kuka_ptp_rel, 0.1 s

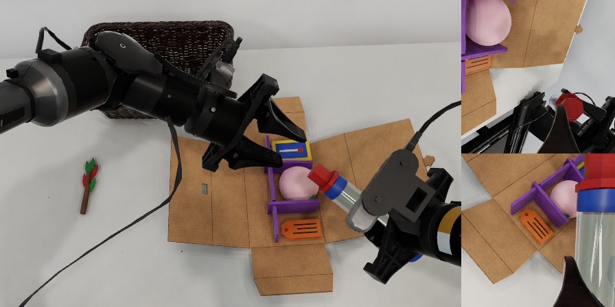R joints 43 58 -22 -9 23 -5, 189 -145 145, 48 33 -81, 75 -64 19, 32. L joints -28 102 -65 -66 55 -2, 263 -40 199, -10 -83 -55, 27 -55 79, 41. Camera 6 11 625, 50 4 -86, -1 -100 -5

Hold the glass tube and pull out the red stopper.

R: PTP_REL {A1 -0.01, A2 0.04, A3 0.02, A4 0.00, A5 -0.06, A6 0.01}
R: GRIP(20.9)
L: GRIP(41.6)
